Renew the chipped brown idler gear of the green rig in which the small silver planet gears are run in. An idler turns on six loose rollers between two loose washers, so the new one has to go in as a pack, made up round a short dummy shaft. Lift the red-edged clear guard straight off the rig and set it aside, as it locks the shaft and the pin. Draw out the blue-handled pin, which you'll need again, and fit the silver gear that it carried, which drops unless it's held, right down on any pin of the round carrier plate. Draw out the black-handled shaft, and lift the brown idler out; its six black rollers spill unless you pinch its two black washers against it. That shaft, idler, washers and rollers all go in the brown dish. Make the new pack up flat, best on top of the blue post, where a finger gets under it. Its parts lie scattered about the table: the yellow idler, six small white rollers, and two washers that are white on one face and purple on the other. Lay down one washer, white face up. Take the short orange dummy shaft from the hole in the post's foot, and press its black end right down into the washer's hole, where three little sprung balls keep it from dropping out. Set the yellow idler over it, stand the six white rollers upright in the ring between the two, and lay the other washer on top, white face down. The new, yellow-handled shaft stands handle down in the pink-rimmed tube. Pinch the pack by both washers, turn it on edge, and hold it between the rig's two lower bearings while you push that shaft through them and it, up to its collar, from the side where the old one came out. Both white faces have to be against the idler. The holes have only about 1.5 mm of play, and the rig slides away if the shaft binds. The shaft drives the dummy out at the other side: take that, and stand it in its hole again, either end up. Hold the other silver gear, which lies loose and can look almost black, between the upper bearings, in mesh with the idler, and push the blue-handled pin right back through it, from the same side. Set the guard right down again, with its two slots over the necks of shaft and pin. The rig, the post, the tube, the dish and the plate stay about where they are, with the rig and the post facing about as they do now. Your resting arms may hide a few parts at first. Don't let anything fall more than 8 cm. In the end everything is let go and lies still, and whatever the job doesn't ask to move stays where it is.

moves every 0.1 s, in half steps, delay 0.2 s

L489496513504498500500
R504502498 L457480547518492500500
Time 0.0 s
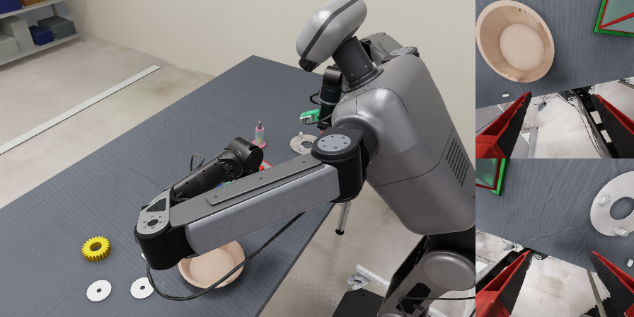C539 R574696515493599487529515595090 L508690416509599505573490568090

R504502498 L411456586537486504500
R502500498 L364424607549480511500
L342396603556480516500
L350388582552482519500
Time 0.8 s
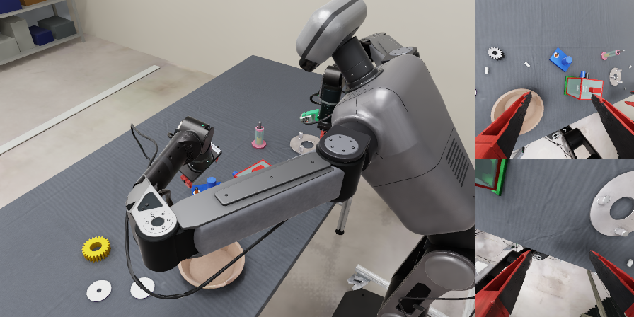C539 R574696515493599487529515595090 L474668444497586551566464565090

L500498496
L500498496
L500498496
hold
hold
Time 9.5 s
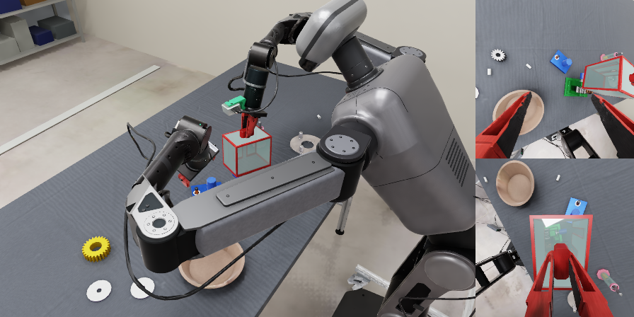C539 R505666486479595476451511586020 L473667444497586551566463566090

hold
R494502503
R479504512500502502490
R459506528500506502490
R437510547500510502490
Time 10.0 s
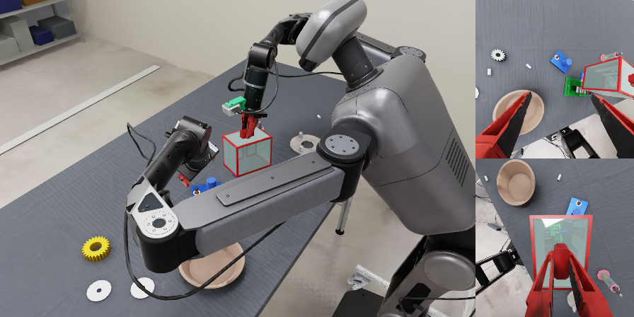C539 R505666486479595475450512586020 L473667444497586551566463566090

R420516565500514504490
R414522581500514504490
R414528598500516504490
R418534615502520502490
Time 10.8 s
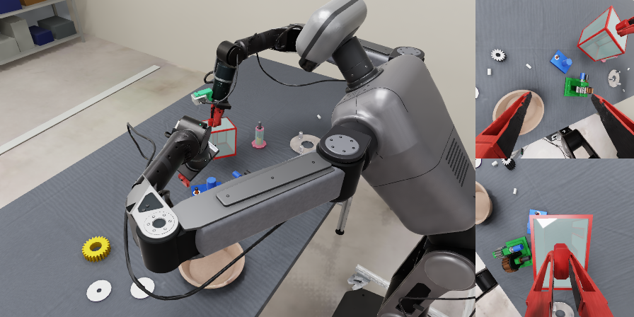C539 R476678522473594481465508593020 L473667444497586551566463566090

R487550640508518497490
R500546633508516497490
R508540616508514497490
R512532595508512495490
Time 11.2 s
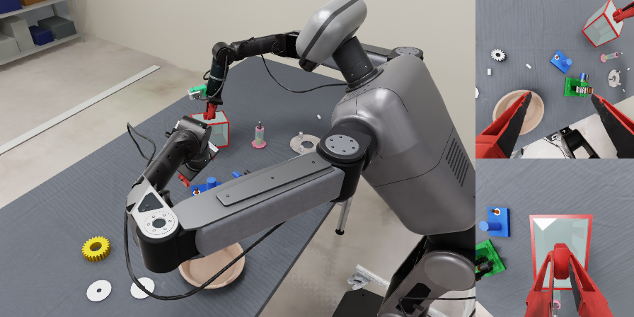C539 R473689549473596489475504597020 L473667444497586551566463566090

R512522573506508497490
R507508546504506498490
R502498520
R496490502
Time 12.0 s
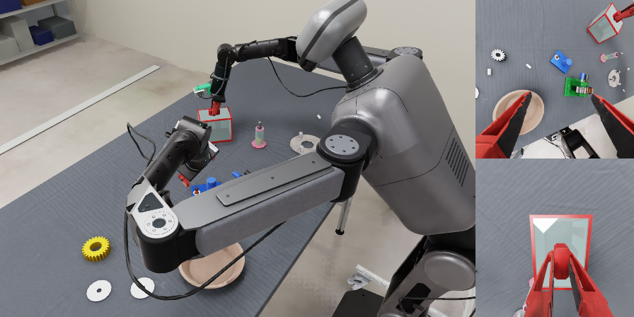C539 R476696565475597495481501598020 L473667444497586551566463566090

R496490498
R496490500
R498492502
R498494502
hold
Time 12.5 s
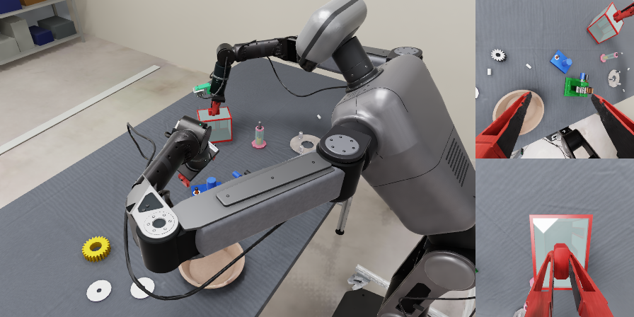C539 R476695565475597495481501598020 L473667444497586551566463566090

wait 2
R500510500
R500520500
R500524500
R502524498
R502520498
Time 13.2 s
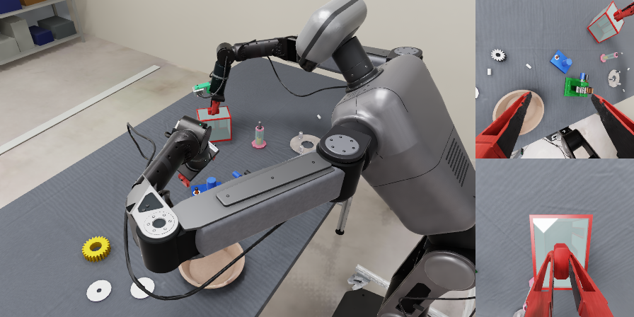C539 R475695565475597495481501598020 L473667444497586551566463566090

R502514500
R502510498
R502510498500500500522
R502510500500500500522
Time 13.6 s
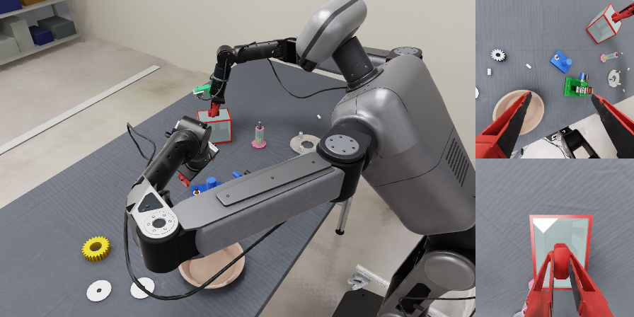C539 R475697565475597494481501598020 L473667444497586551566463566090

R504512500500500500518
R510522497
R510522497
R508518497
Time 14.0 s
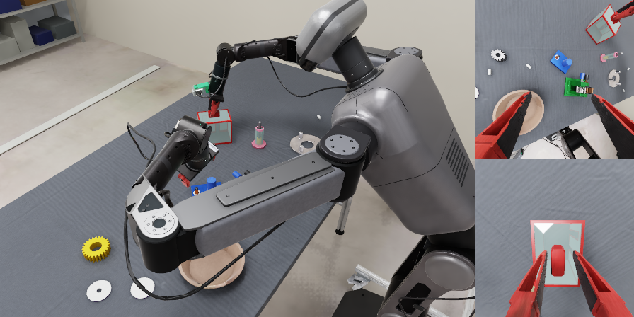C539 R474695565473596495481500598041 L473667444497586551566463566090

R504510500
R504492502
R504478502
R504468504
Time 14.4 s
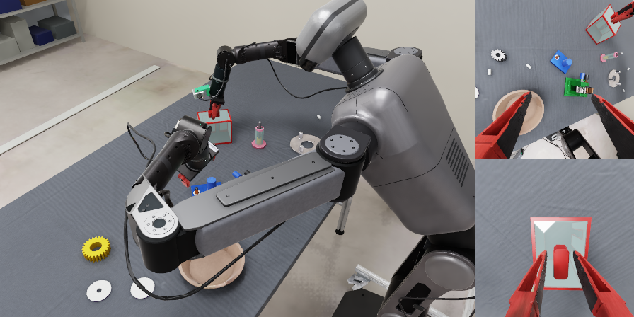C539 R475697565474596495481500598041 L473667444497586551566463566090

R503462508
R503460508
R504464504
R504474504
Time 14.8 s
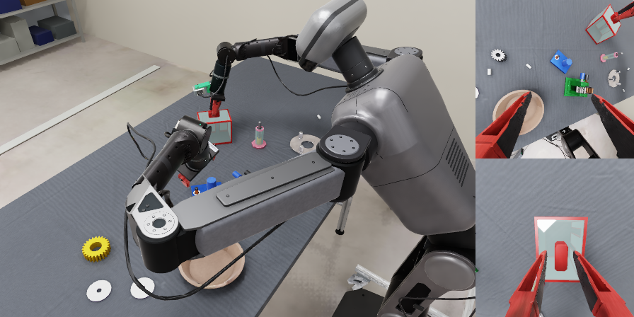C539 R476692565475597495480500598041 L473667444497586551566463566090

R502484504
R502494504
R502494502
R502496502
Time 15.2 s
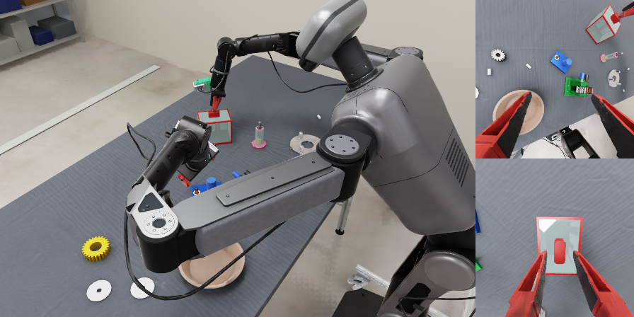C539 R476690565474597495480500598041 L473667444497586551566463566090

R502494502
R500496502
hold
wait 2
R500498500500502500500
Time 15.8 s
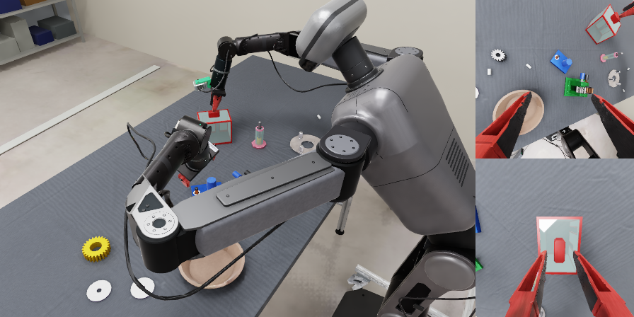C539 R476689565474597495481500598041 L473667444497586551566463566090

R500498496498508500500
R499496490494514503500
R498496484492520505500
R498494480491524507500
R499494476489528509500
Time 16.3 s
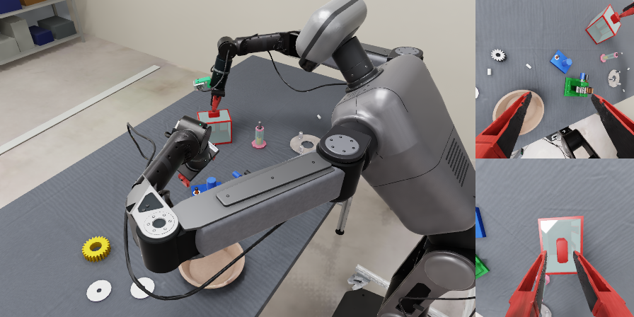C539 R476689563473596494489503599041 L473667444497586551566463566090

R501492474487530507500
R505492471485530508500
R505492469483532508500
R507492467483530506500
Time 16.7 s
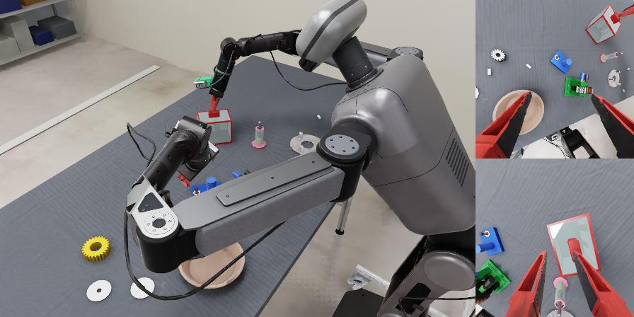C539 R476687557466594491514515598041 L473667444497586551566463566090

R509494471485526506500
R509494471485522506500
R510494477486520503500
R508496483490516503500
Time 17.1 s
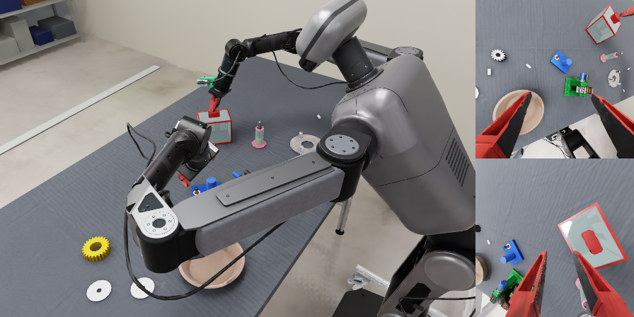C539 R477685551461591487531526591041 L473667444497586551566463566090

R505500489494508503500
R502502496
hold
hold
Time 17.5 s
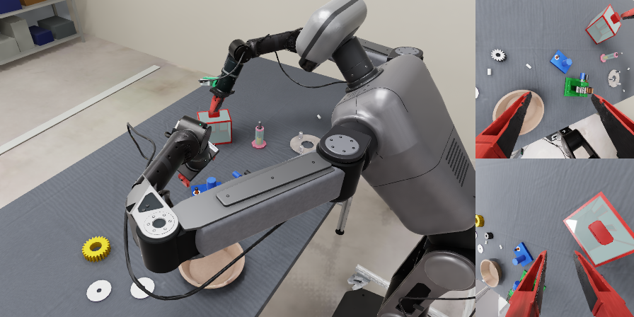C539 R478683548458590485539532586041 L473667444497586551566463566090

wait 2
R503508486496500500500
R509526451488504499500
R522550401475506495500
R539566357463506492500
R554566329455508489500
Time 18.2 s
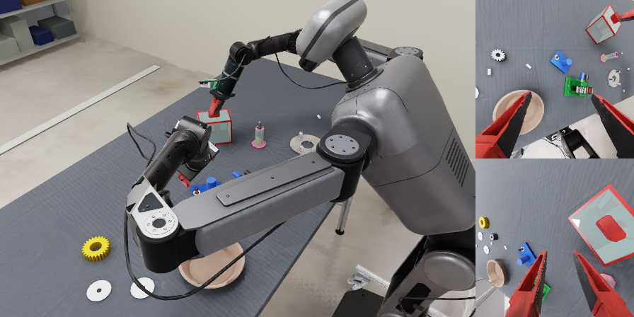C539 R478685542457588481542538583041 L473667444497586551566463566090

R569558318452508485500
R578544325452508483500
R580526343456506483500
R569514376464504484500
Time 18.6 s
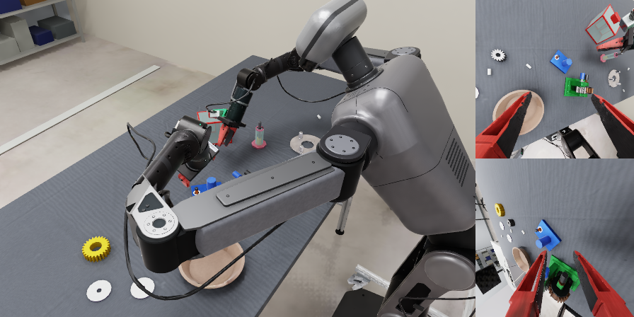C539 R489696509461582457552558563041 L473667444497586551566463566090

R546506425479502490500
R521504470492500497500
R505502493
hold
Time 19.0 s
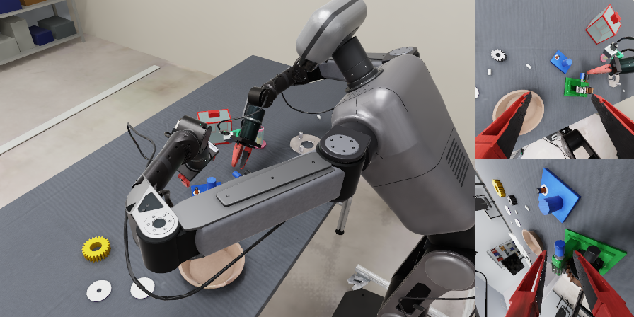C539 R500699488467574442560564548041 L473667444497586551566463566090

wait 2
L509516511497506494500
L534556541492520477500
L572606575485534455500
L615640602486542439500
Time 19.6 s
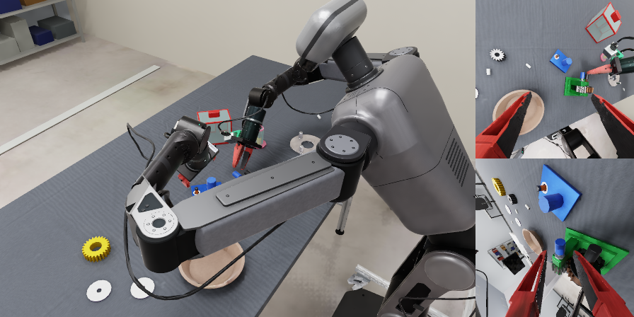C539 R500699487467574441560565548041 L474670446504587550567461563090

L648646611489542433500
L653626600493534438500
L620584570498522458500
L566540533498510480500
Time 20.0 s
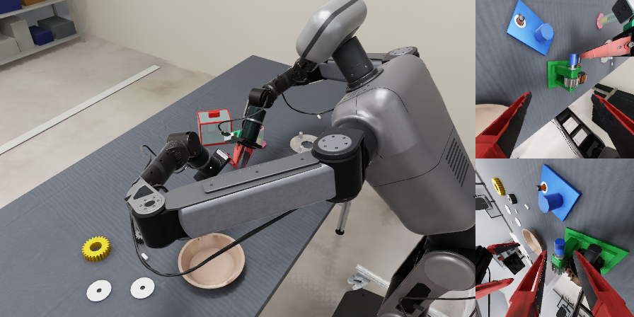C539 R500699487467574441560565548041 L496694465549579538562438549090

L523512510499502494500
L502504502
hold
hold
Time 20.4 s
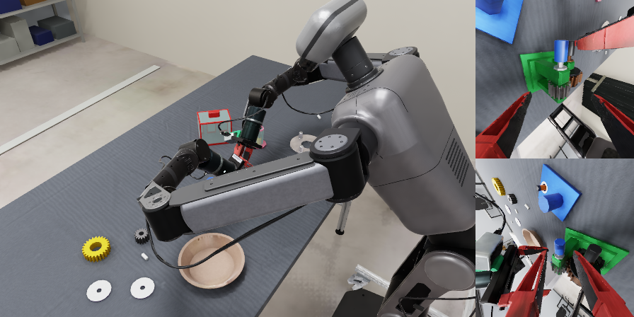C539 R500699487467574441560565548041 L504699469557574535558434547090

hold
R497504494500500500492 L504508502500500498461
R495510490500500500492 L507514505500500498461
R497508488500500500496 L506512503500500498475
R495508486 L509510505500500500493
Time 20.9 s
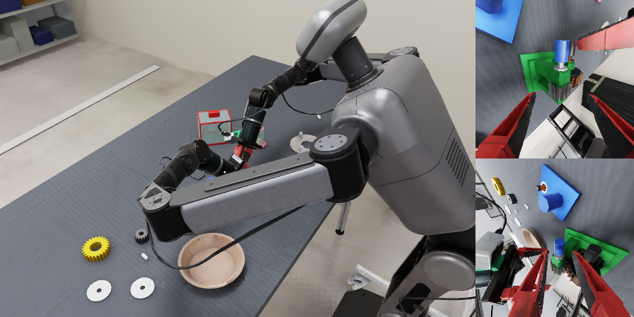C539 R500700487467574441560565548036 L504700469557574535558433547067

R494508485 L511512507
R494508485 L513512507
R495508486 L513510505
R495508488 L511510505
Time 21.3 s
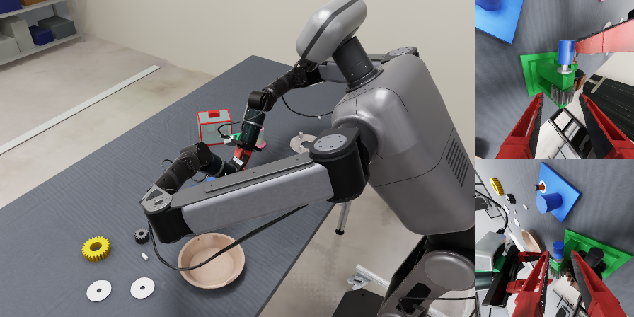C539 R500702486467574441560565548034 L505703469557574536558433547051

R495508488 L509508505
R495506486 L509508507
R495504488 L507508505
R495504488 L507506505
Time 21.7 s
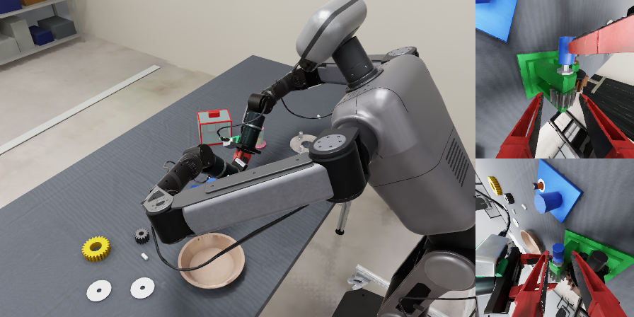C539 R499703485467574441560564548034 L507704470557574536558433547051

R495504490 L507506505
R495504490 L507506505
R495504490 L507506505
R495504490 L506504503
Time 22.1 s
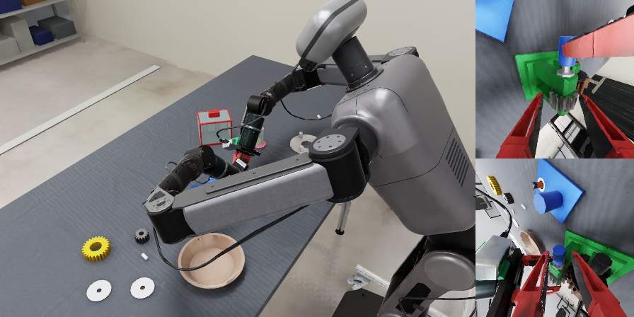C539 R499704484467574441560565548034 L508705471557574535558433547051

R497502490 L504504504
R497502490 L504504504
R495502490 L505504506
R495502490 L507504505
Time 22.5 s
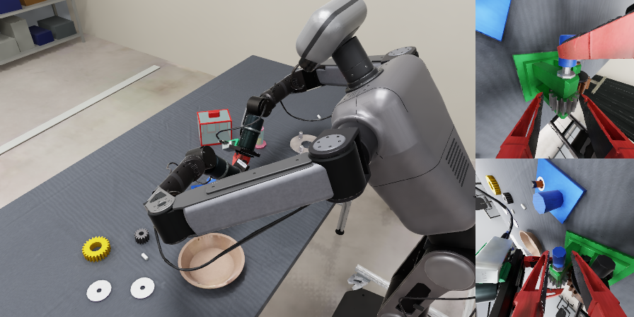C539 R498705483467574441560565548034 L508706471557574535558433547051

R495502492 L506504503
R497502492500498500465 L504502502500500498460
R497500494500498500465 L502500502500500498460
R499500494500498500480 L500502502500500500460
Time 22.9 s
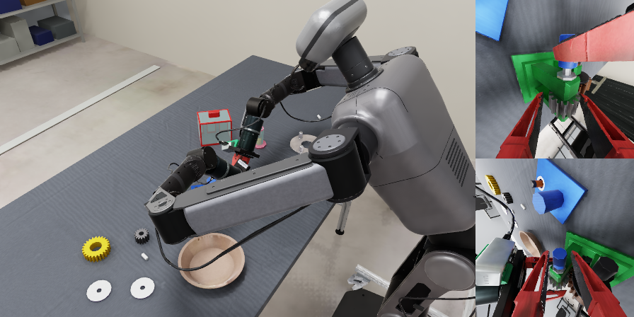C539 R498705483467574441560565548027 L509707471557574536557433547046

R500500496500500500481 L500502502500500500460
R500500496500500500481 L500502502500500500460
R502500496500498500481
R502500496
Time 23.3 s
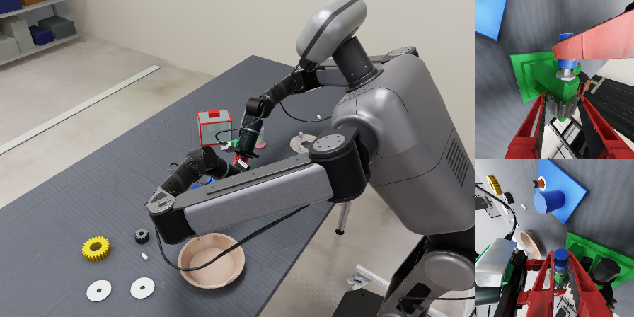C539 R498705482467574441559565548019 L509707471557574536557433548042

R500500496
hold
hold
R500498496 L500498500
R500496496 L502494500
R500496496 L500494500
R500496498 L500494500
L500494500
L502494500
L500496500
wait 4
R493500509
R486500518
R480500524
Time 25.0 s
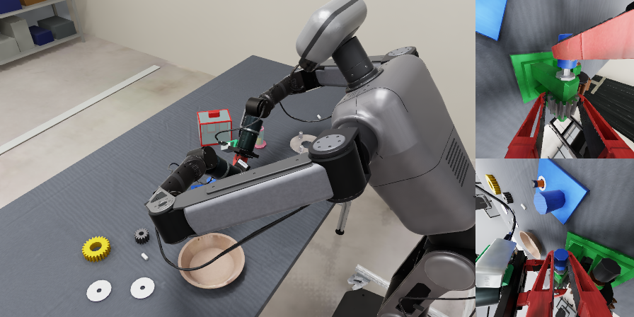C539 R498705482467574441559565548019 L509706471557574535557433548042

R475500533
R470498539
R470498541504504504490
R474498535
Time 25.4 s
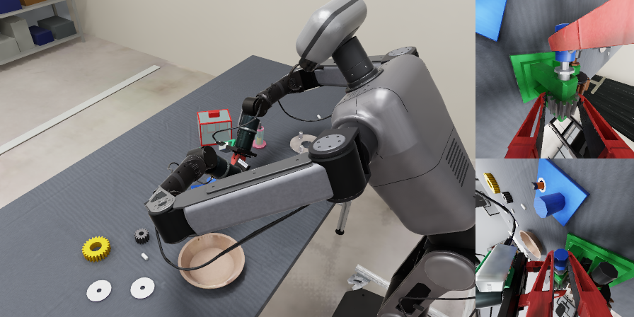C539 R495706485469573440559565548019 L509706471557574535557433547042

R482498524
R483498526
R481500528
R476498535
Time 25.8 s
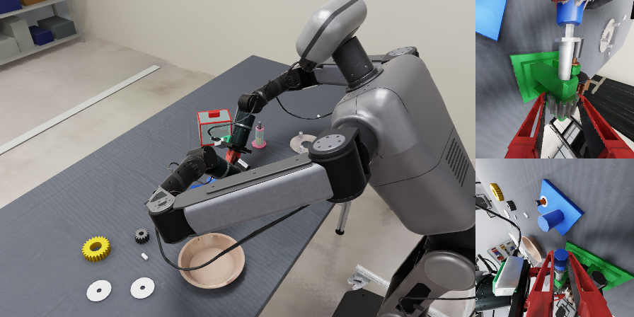C539 R492706489468574440559565548019 L509706471557574535557433547042

R479498532
R481496530
R483496528
R483490528
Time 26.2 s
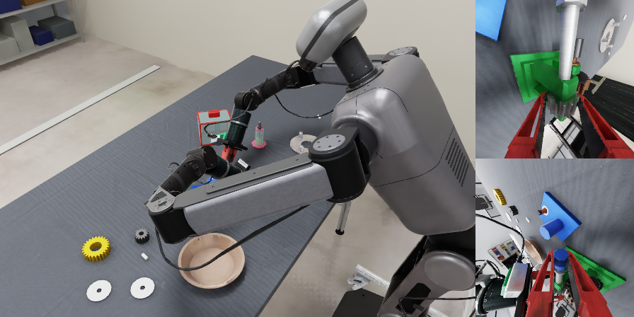C539 R488705494468573440559565548019 L509706471557574535557433547042

R485486528
R487480528
R489476527
R489474529
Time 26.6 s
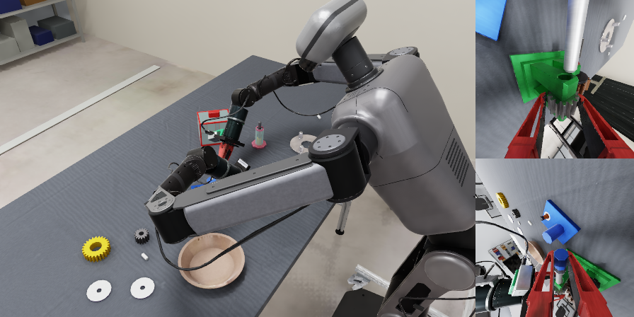C539 R486704497468573440559565548019 L509706471557574536557433547042

R489474531
R491476533
R491476531
R491474533
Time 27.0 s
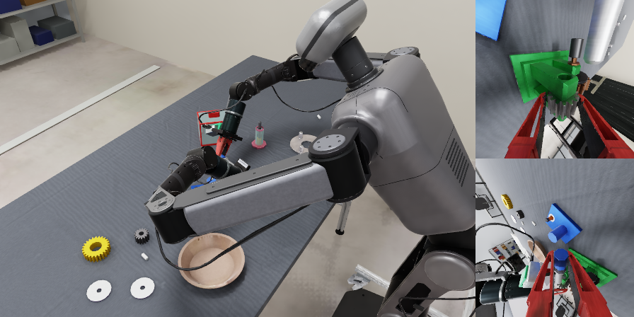C539 R484698499468573440559565548019 L509706471557574536557433547042

R493480531
R493482531
R495484531
R497488526
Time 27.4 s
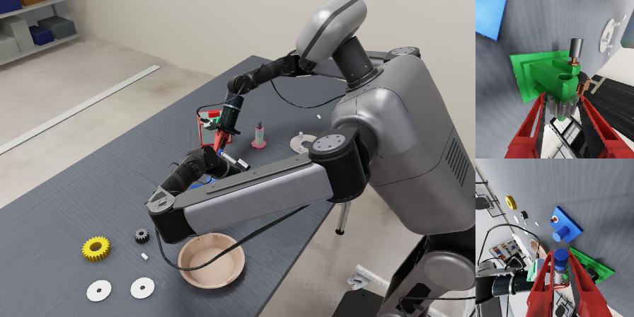C539 R483695502468573440558565548019 L509706471557574536557433547042

R498494522
R500500518
R500500516
R500500516
